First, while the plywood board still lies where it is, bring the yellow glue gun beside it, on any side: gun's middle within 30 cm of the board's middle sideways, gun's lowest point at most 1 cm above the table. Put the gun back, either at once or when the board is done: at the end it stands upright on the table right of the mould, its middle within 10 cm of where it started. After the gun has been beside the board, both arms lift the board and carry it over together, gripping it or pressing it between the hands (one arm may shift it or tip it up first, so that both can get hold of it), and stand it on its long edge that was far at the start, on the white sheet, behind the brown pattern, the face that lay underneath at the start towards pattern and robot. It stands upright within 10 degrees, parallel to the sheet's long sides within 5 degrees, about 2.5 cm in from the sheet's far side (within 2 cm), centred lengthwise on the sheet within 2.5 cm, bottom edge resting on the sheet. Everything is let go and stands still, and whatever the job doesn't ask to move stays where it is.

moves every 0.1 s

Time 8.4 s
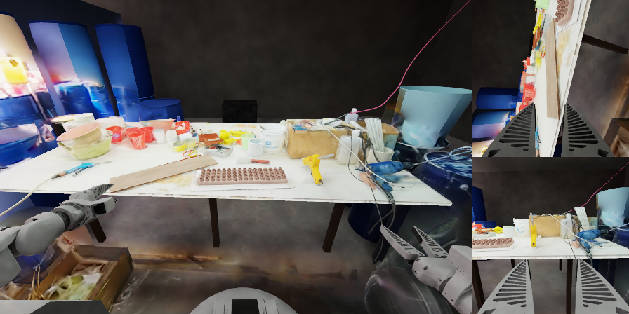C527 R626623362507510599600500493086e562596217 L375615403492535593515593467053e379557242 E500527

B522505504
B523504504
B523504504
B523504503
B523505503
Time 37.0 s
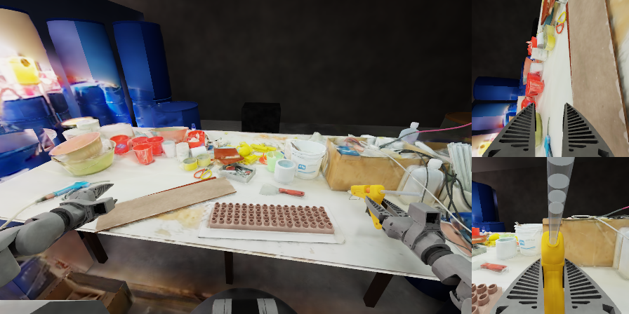C527 R624622386505511599600500495036e570606232 L375620398492535593515593467054e379562237 E500527

R509515502
R504527502
R500528502
R497519503
R496510503 L499507503
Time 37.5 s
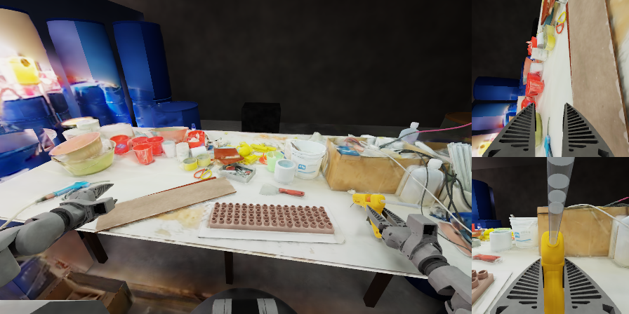C527 R627633386506511599600500494036e569607236 L375621398492535593515593466054e379562237 E500527

R496505503 L498514505
R496501503501500500540 L496519509
R496500503501500500540 L496522511
R496500503500499500540 L495522512500501500500
R497502502500499500518 L495521513
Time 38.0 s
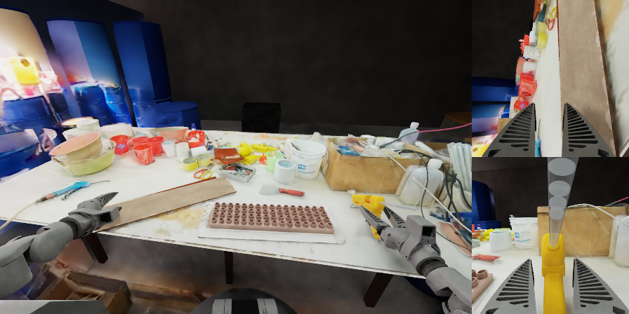C527 R626633386507510599600500493077e569607236 L374634401493537593516592465054e381566243 E500527

R496500491500500500509 L495517512
R495497480 L496514510
R496498468 L498509507
R496501465 L499505504
R495502470 L500503502
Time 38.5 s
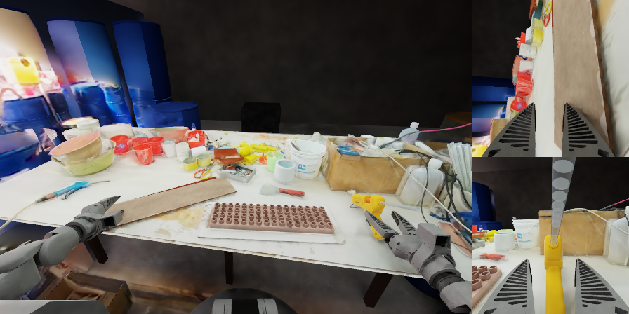C527 R625631375507509599600500493083e566605227 L373640404493536593516593465054e383569248 E500527

R496502475 L500503501
R496501479 L501503501
R496501482 L501502501
R497501485 L500501501
R497501487 L500501501
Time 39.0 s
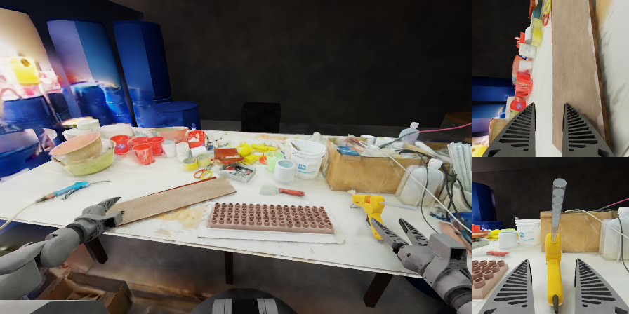C527 R625630367507510599600500493083e565604219 L373641404493536593516593466054e383570248 E500527

R497501490
R498501492 L501502500
R498501493 L501502500
R498501493 L501503500
R497501492 L501503500
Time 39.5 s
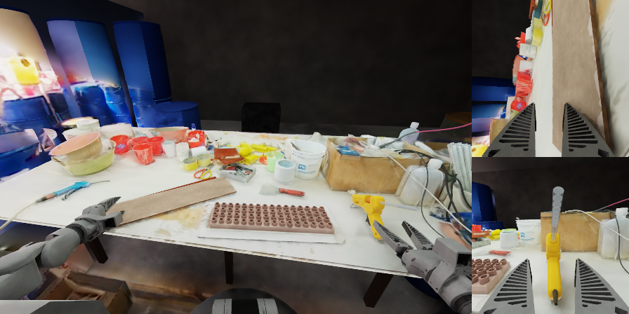C527 R625629363507510599600500493083e564603217 L373641404493535593516593466054e383570249 E500527

R498501493 L501503500
R498502496 L501503499
R498502499 L501503499
R498501499 L501503499
R498501499 L501503499
R498502499 L501503499
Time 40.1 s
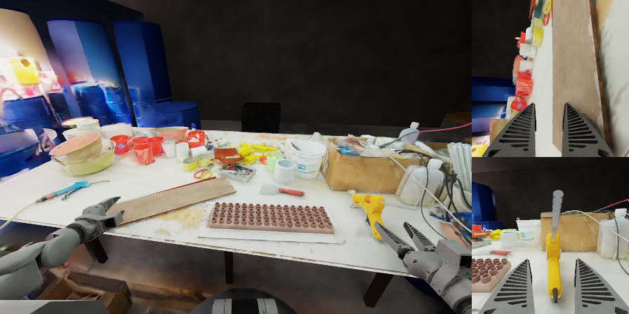C527 R624629362507510599600500493083e563602215 L373641404493535593515593466054e383570249 E500527

R498503499 L501503499
R498503499 L501503499
R498502499 L501502499
R498502499 L501502499
R499502500 L501503499
R499502500 L501503499
R498502500 L501502499
R498502500 L501502499
R499501500 L501503499
L501503499
R498502500 L501502499
R499502500 L501502499
R499502500 L501503499
R498502500 L501503499
R499502500 L501502499
R499502500 L501502499
R499501500 L501503499
R498501500 L501503499
L501502499
R499502500 L501502499
R484498502500497496500 L501504499
R469495503500494492500 L501505499
R462493504499493491500 L500505495
R464493503499493490500 L499505491
R463494503500493490500 L498505488
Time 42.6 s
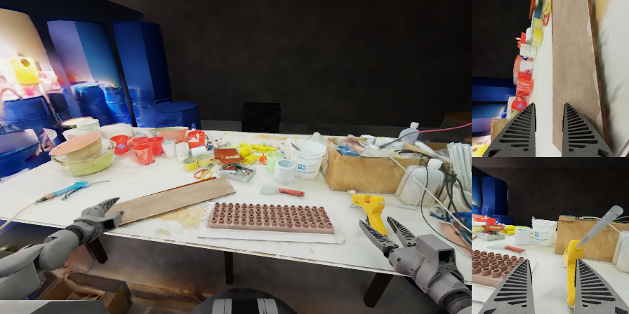C527 R609626364498510600599486503083e562601212 L372641403493534594515593467053e383570248 E500527

R477497502500496494500 L499505491
R477496503500496494500 L498505488
R469495504499495492500 L497504483
R463493505500494491500 L497505480
R477497502500496494500 L499505486
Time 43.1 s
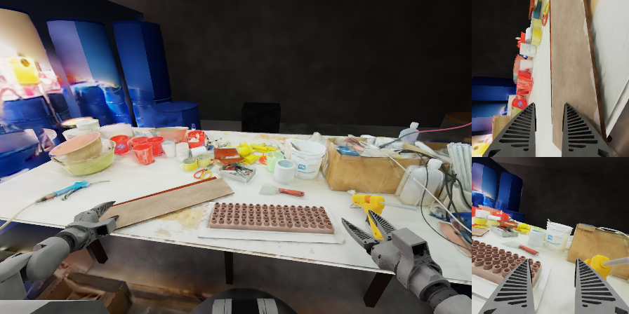C527 R595623365491510599596474511083e561600209 L371641397493535594515593467053e382568243 E500527

R477499505500495494500 L499505487
R469498509499494491500 L499505486
R464495511500493490500 L498505483
R478497507500496494500 L499505488
R479499509500496494500 L500505491
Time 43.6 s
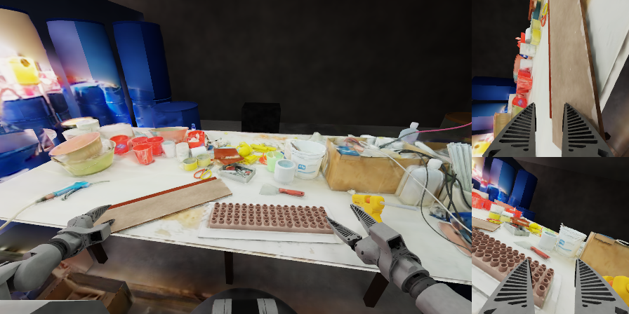C527 R582622369484512598590462520083e562600209 L369641392493534594514593467053e381566239 E500527

R471500513500495492500 L500505493
R465497516500494491500 L500505492
R478497512500496494500 L500505494
R479497512500496494500 L501500495
R472499514500495492500 L501494496
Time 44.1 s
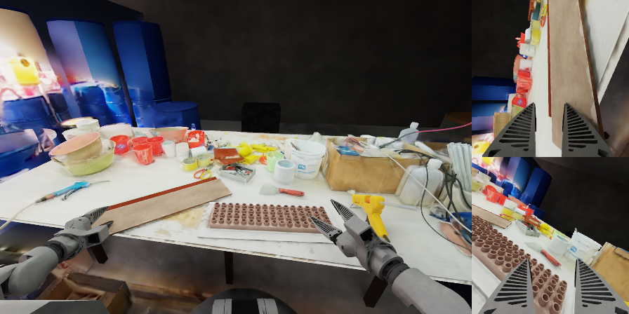C527 R568622374477515596583451528083e563601211 L369641390493535593515593466053e381565237 E500527

R467496517500494491500 L501490497
R479496512501496494500 L500492498
R479496512501496494500 L500495491501499500500
R470498514500495491500 L500493485502498500500
R466497517500494490500 L501493481503498501500
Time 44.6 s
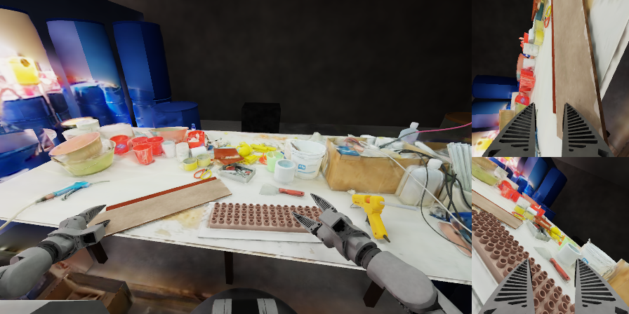C527 R554622380471519594573441535083e565602216 L369636386491533594515594468053e381563232 E500527

R479496512500496494500 L501497486
R480497512500496494500 L501502479502499501500
R471499514500495492500 L499500472504498502500
R466496517501494491500 L500504464504497502500
R479496512501496494500 L500504475502498502500
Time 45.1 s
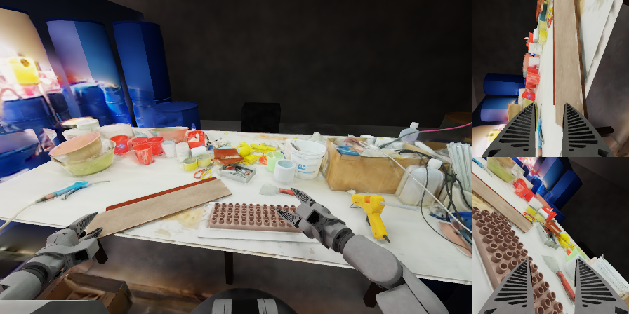C527 R541621385465522591562432540083e566604222 L369636374488527595513596474053e383564222 E500527

R479497512500496493500 L500504476502498502500
R471500513500494491500 L499500473505498502500
R467496516501493490500 L499502467505497502500
R480497512500496494500 L500502478502498501500
R480498511500497494493 L499501486501499501500
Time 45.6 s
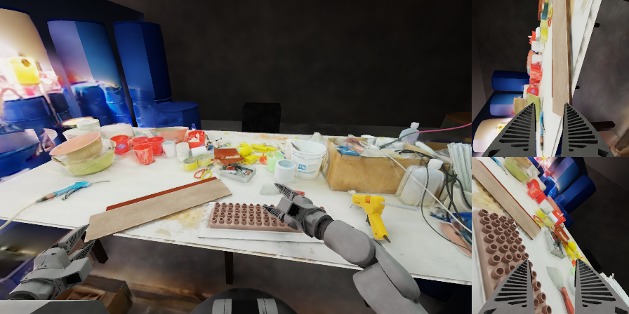C527 R528620390460527588549426545081e568606231 L369637363484522596511597480053e385564214 E500527

R472501512500495491493 L499499488502499501500
R467499514500494490500 L500500487502499501500
R481497511500496493500 L501500491
R480497511501496494500 L501499497
R472501512500495491500
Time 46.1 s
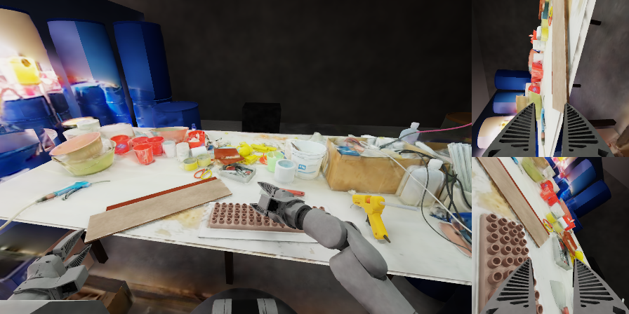C527 R513621394456533584534420549075e567607240 L369637359482520596510598482053e386564211 E500527

R467500514500494490500 L501498501
R481496513501497494500 L501498501
R481497512501497494491 L501498501
R472500512500495491491 L501497501
R466497515500494490500 L501497501
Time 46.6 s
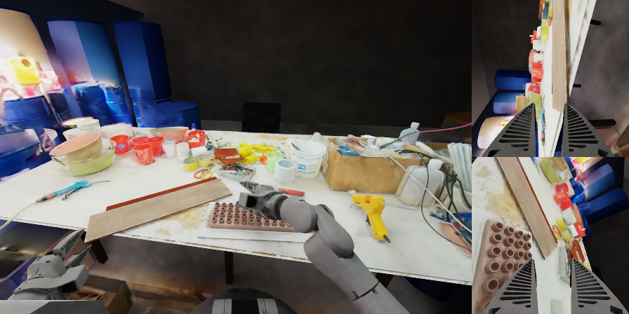C527 R499622398454540579518417552065e565607251 L369637359483520596510598482053e386564211 E500527

R480495513501496494500 L501498501
R480495513501496494496
R471499512501495492500
R465496515501494491500
R480495512501497494500
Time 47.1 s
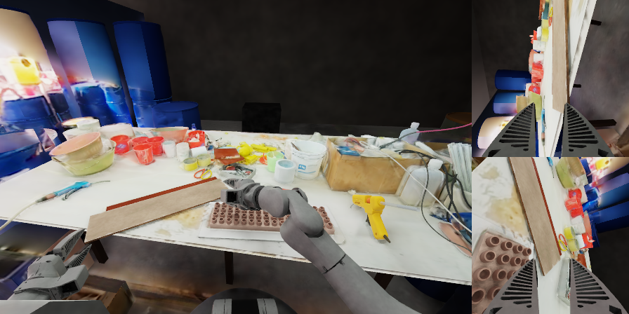C527 R485622402452545575503415552061e561605264 L369637359483520596510598482053e386564211 E500527

R480494513501497493496
R471499512500495491500
R466495515501494491500
R479494513501496494500
R480494511501496494495
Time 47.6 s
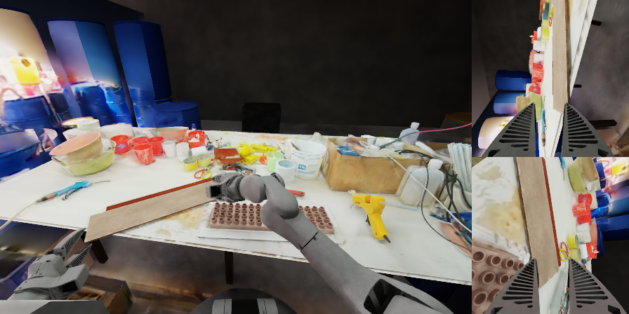C527 R473623407452551571488416552056e555601275 L369637359483520597510598482053e386564211 E500527

R478497509501496494495
R478496509501496494500
R483496508501497495500
R486496507501497496500
R489497506500498497500
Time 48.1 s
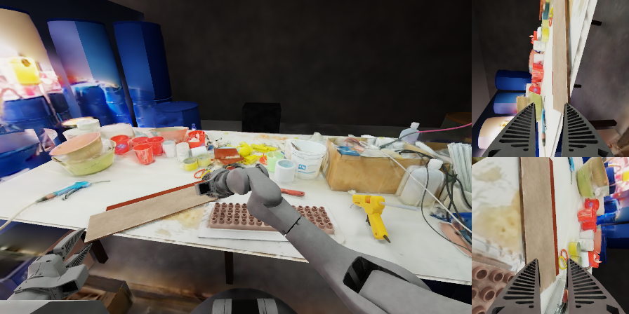C527 R464622410452555569479417551052e551597282 L369637359483520597510598482053e386564211 E500527

R491497505500499497500
R492497503501499497500
R493498504
R494499504500499498500
R494498504500498498500
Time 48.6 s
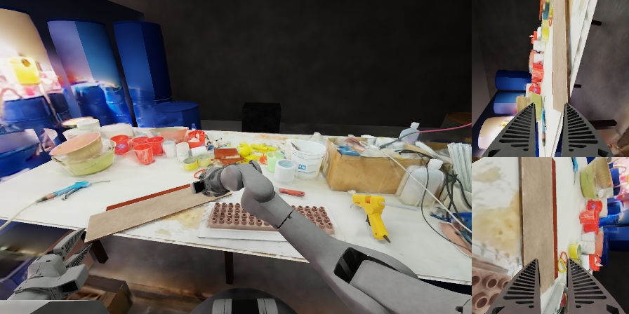C527 R461622411453556568475418551052e548595285 L369637359483520597510598482053e386564211 E500527

R493497503501498498500
R495498502
R497498501
R499498501
R499499501
R499499501
R499498501
R499498501
R499499501
R499499501
R499498501
R499498502
R499498502
R499498501
R499498501
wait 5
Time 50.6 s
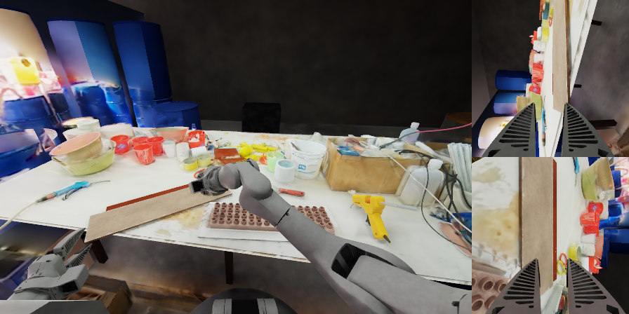C527 R460622411453557568473418550052e548594287 L369637359483519597510598482053e387564211 E500527

hold
hold
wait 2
L499510501504500502500
L499520502508501504500
L496528506511501505500
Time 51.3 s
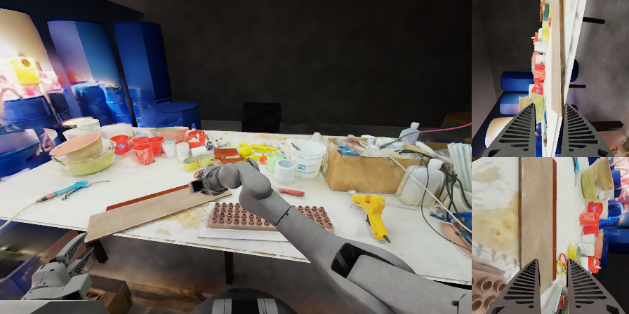C527 R459622411453556568473418550052e548594287 L369643358483512598506599489053e388570215 E500527

L493528511513501506500
L493516510508500504500
L490505517505499502500
L491505520504500501500
L493505516
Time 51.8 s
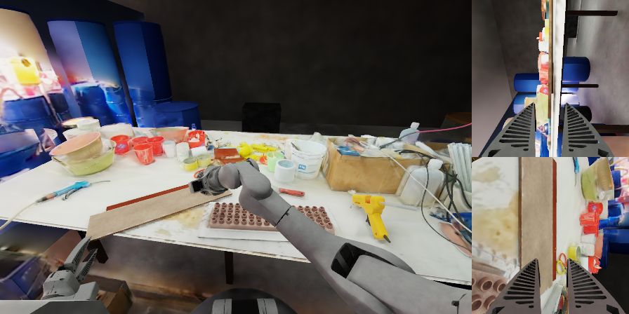C527 R459622411453556568473418550052e548594287 L366650364483500599500600500053e392582229 E500527

L493499515
L495500514
L495500513
L496500511
L497501509
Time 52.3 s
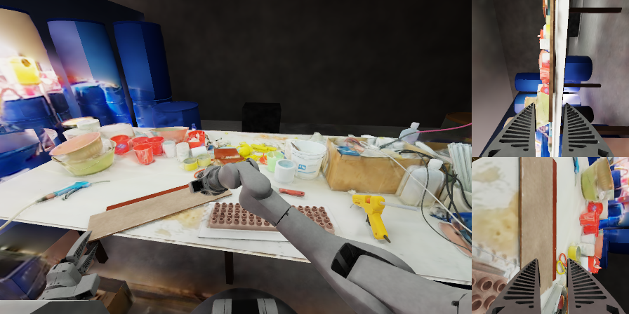C527 R459622411453556568473418550052e548594287 L363650369483499599500600501053e393583235 E500527

L498501506
L498501506
L498502506
L498502507
L498501506
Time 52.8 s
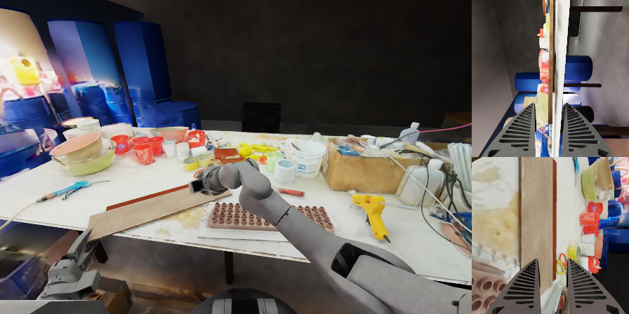C527 R459622411453556568473418550052e548594287 L362650372483499599500600501053e393583237 E500527

L499501504500501500460
L500501502500501500460
L501501501500500500465e502502498
L501501501499500500491e502502497
L501501500499500499491
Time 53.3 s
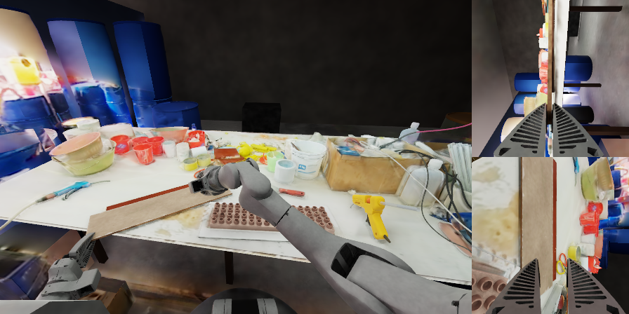C527 R459622411453556568473418550052e548594287 L361650373483499599500600501009e393584237 E500527

L501500500500500500492
hold
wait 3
R500501502 L500495501496501497492
R499503503 L500490501491501495492
R498504504 L500484500487500493492
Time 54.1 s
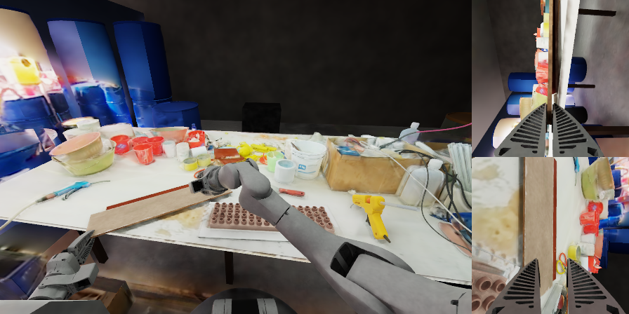C527 R460622412453556568473418550052e547594287 L361648374484505598503600495009e391581233 E500527

R497504505 L501482499484500492492
R497504505499501500500 L502481501482501491492
R496504505 L504482502482501491492
R497504506 L503483504483501491492
R498504507 L502484505483501491492
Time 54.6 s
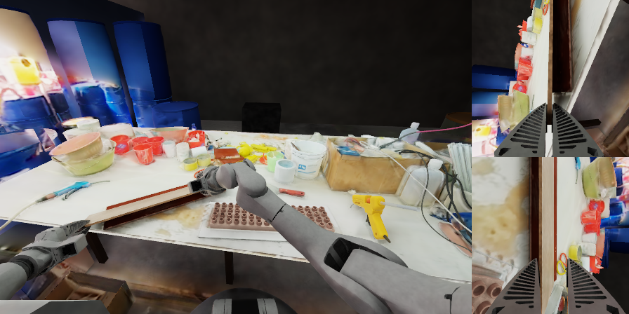C527 R458625415454557568473418550052e545592289 L359637376486539591520591464009e381562224 E500527

R496505507 L501485507484502492492
R495506507 L502486508486502493492
R492510511 L503492506492501496492
R490512514 L503496504
R492508510 L503499501
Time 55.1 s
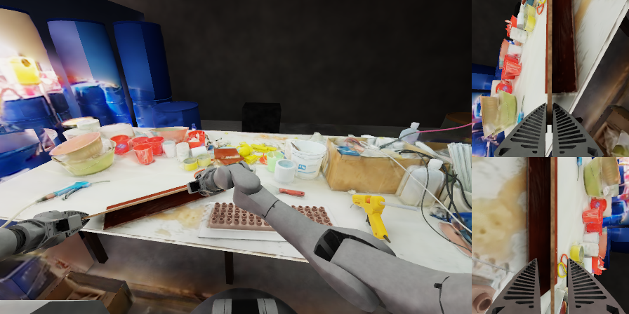C527 R455629421454557568473418550052e541589292 L358633378491554584526582450009e378554228 E500527

R493506508 L503499501
R493506508 L503500501
R493506507 L503500500
R494504506 L503499500
R495504504 L503500500
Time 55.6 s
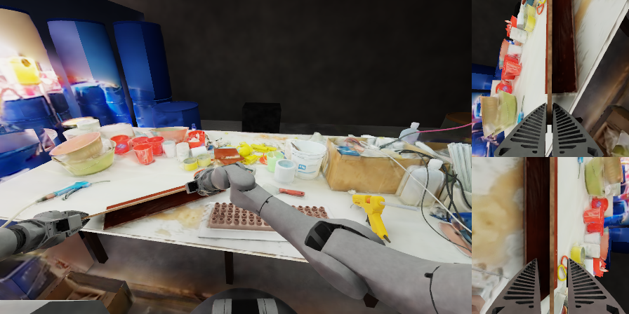C527 R453632424454557568473418550052e538586294 L358633378491554584526582450009e378554228 E500527

R496503503 L503499501
R496503503 L503499501
R496503504 L503500500
R496504504 L503500500
R497502502 L503500500
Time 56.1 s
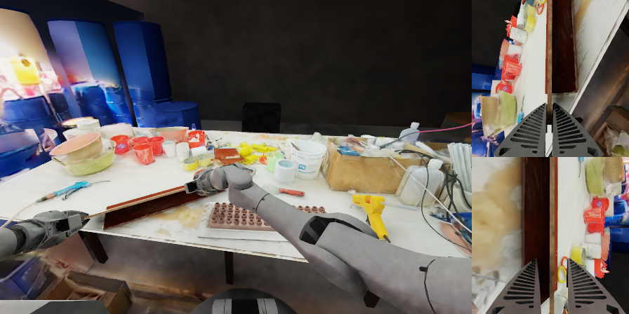C527 R451634426454557568473418550052e535583295 L358633378491554584526582450009e378554228 E500527

R498501500500501501460 L503500501
R499500500500501501460 L503499501
R500502499500501500468 L503500500
R501503499499500500492 L502500500
R501502499499500500492 L502499501
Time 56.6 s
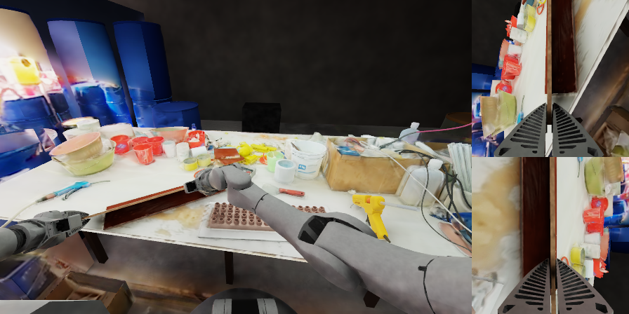C527 R451633427454556569473417550009e535583295 L358633378491554584526582450009e378554228 E500527

R500502499499500501492 L502499501
L502499500
L502499501
L502499501
L502499501
L502499501
L502499501
L502500500
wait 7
R504487498499501499492 L505485500
R508474496 L508471500498501499492
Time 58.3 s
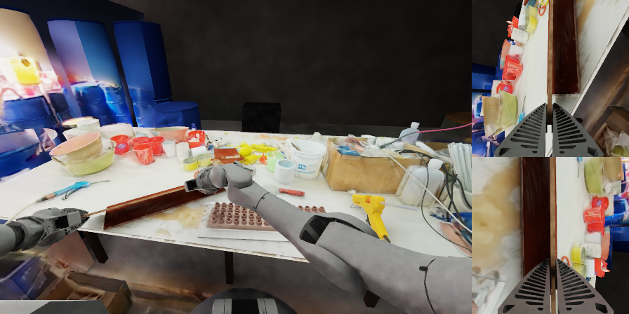C527 R456625430454557568474418552009e540578300 L363624383491554583527582449009e382548231 E500527

R514468496498501499493 L513469500497502499492
R518473494496502499492 L517472499496503499492
R522475492495503499492 L520473499495503499492
R524476491495503498492 L522474500494503499492
R528480490495503498492 L525478500494503499492
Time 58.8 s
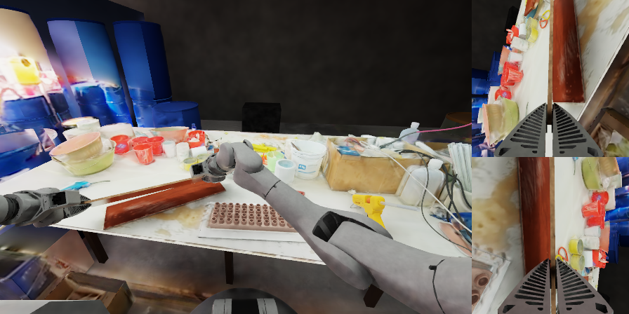C527 R467613426458564565475424559009e546579302 L372610382496561579527577442009e381542230 E500527

R530481489494503498492 L527479501494504499492
R519488494497502499492 L517488501496503499492
R520491494496502499492 L518490501495503499492
R528490489494503498492e519496509 L524488501493503499492
R522490493496503499492e519495510 L520487503496503500492
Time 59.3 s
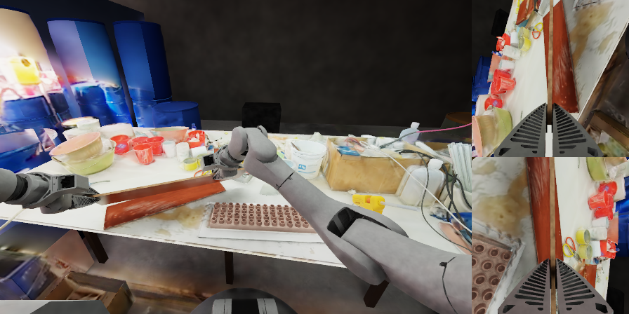C527 R479609421462571560476430568009e553579304 L382604382501569572525570433009e379537235 E500527

R524490494496503498492 L521490503496503499492
R531493490494503498492 L527492501493504498492
R526492492495503499493 L523490503495504499492
R526494491495503498493e534485516 L523492504495503499492e499495517
R531496488493504498492e550475523 L527494503493503499492e500493521
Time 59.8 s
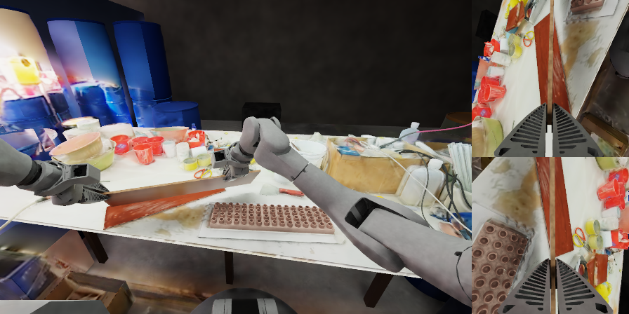C527 R491609415468578553478439576009e564576308 L392603381506577563524561424009e379532242 E500527

R534490494495504498493 L529489506495504499492
R533487496496504498492 L529488506496505499492
R534493490493504498492e538470515 L530494503493505498492
R533492491494503498493e535470513 L529494503493504498492
R533488493495503498493 L528492505494504499492e505477525
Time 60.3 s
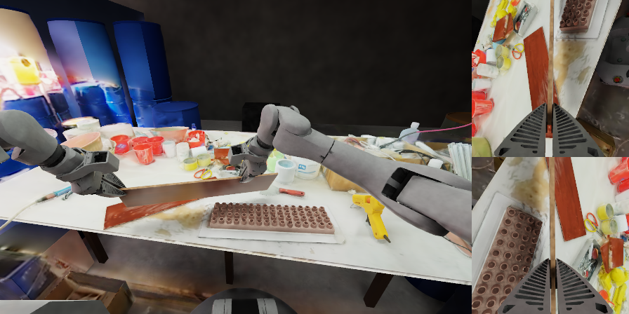C527 R506608410473585546481449584009e582565315 L405600383512583555521552417009e380524252 E500527

R533490491494504498492 L529494504493504499492e504487527
R530491491494504498492 L527487507495504499492
R533488494495504498492 L530478512496504498492
R536488494495505498492 L534475514496504498492
R535488495495505498492 L534474515496504498492e501520535
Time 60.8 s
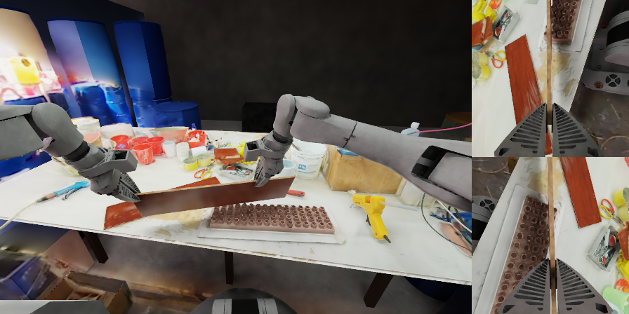C527 R522607401478592533484463591009e595553316 L419605380518590539516537408009e381522265 E500527

R537488497495505498492e522470501 L537474518496505498492e504523541
R540488497495506497492 L540476519496505497492e507507542
R535488498496505498492 L534479516498504497492
R531490495495504498492 L530481512497503497492
R535493491494504498492 L533489507494503497492
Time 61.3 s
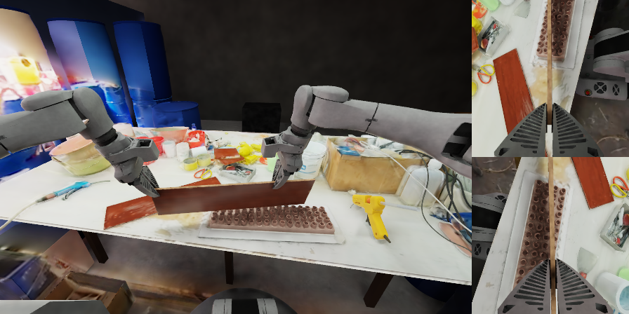C527 R539606396483596524490474596009e604542315 L435603383523594527511525404009e384524282 E500527

R528489495496503498492 L527485510497503497492
R529489495495503498492e513473497 L528482512497503498492
R533490492494504498492 L532494506494504498492e515478530
R524488498497503499492 L525485511498503498492
R524489498497503499492 L524487511498503498492
